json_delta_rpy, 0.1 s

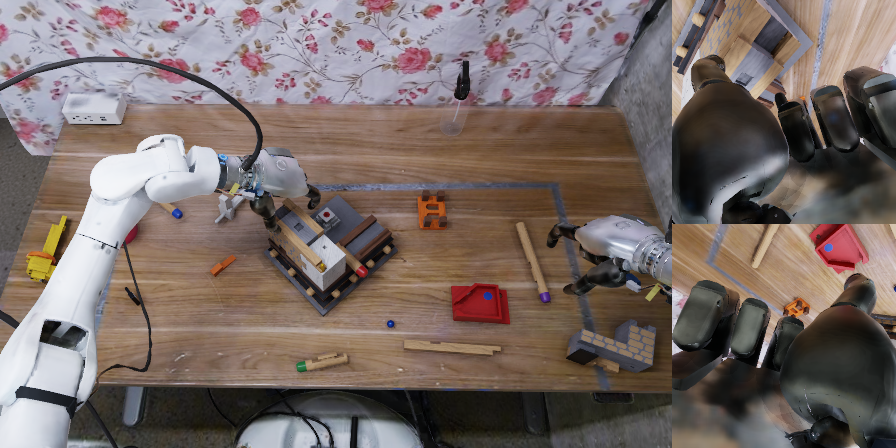R 468 -382 271, -3 26 -97, -99 -11 0, 70, tips -6 -132 242, -7 -216 242, 9 -150 145, 31 -152 139, 49 -153 126. L 599 86 200, -3 -2 -100, 69 -72 0, 68, tips -40 133 229, -40 214 227, -17 159 128, 3 163 122, 21 171 111. Camera 109 -12 1041, 49 1 -87, 2 -100 0

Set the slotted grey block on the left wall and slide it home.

{"right": {"grip": 0.75}, "left": {"grip": 0.75}}
